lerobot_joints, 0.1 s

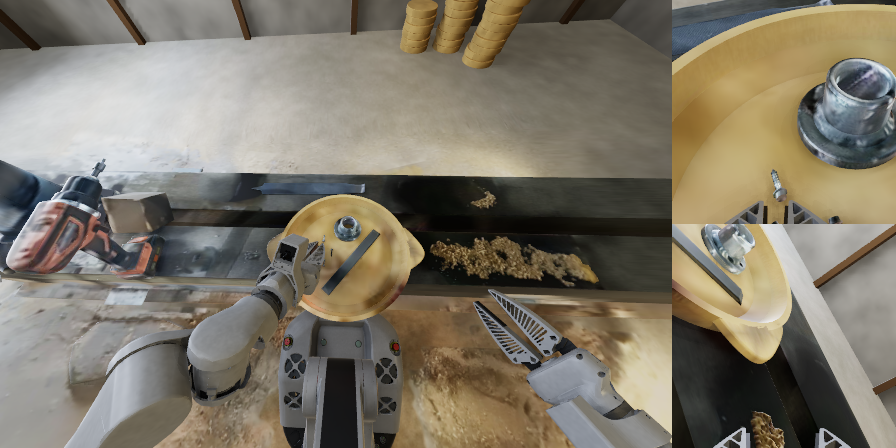R joints -122 -45 20 -115 -11 9 22, 274 -302 110, 85 39 -35, 50 -40 77, 33. L joints 59 28 32 -104 -64 59 36, 409 71 41, 68 -22 -70, -31 -95 0, 9. Base. Camera 215 3 563, 45 4 -89, 4 -100 -2
{"right_j1.pos": -122.4, "right_j2.pos": -44.7, "right_j3.pos": 19.9, "right_j4.pos": -115.2, "right_j5.pos": -10.7, "right_j6.pos": 8.7, "right_j7.pos": 22.0, "right_grip.pos": 27, "left_j1.pos": 58.8, "left_j2.pos": 28.0, "left_j3.pos": 31.6, "left_j4.pos": -103.7, "left_j5.pos": -64.1, "left_j6.pos": 59.3, "left_j7.pos": 35.8, "left_grip.pos": 7, "forward.pos": 0.0, "left.pos": 0.0, "turn_left.pos": 0.0}

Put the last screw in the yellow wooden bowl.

{"right_j1.pos": -122.4, "right_j2.pos": -44.7, "right_j3.pos": 19.9, "right_j4.pos": -115.2, "right_j5.pos": -10.7, "right_j6.pos": 8.7, "right_j7.pos": 22.0, "right_grip.pos": 28, "left_j1.pos": 58.8, "left_j2.pos": 28.1, "left_j3.pos": 32.1, "left_j4.pos": -103.1, "left_j5.pos": -63.4, "left_j6.pos": 58.5, "left_j7.pos": 35.1, "left_grip.pos": 3, "forward.pos": -0.3, "left.pos": 0.2, "turn_left.pos": 0.0}
